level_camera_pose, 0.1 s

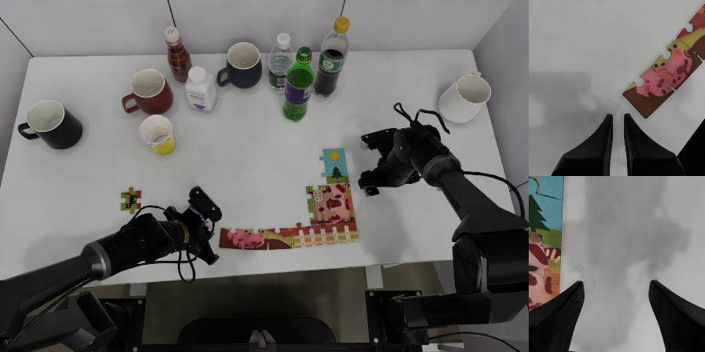R 285 813 284, 3 100 -2, 96 -3 29, 67. L -111 814 172, 30 93 23, 69 -4 -73, 11. Camera 848, 2 94 35, 100 -2 0
R571703321503600498596497529067 L472703293530593523569496427011

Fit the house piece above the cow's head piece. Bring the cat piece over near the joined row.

R578701322502600501594498535071 L470701296529592525574495433017
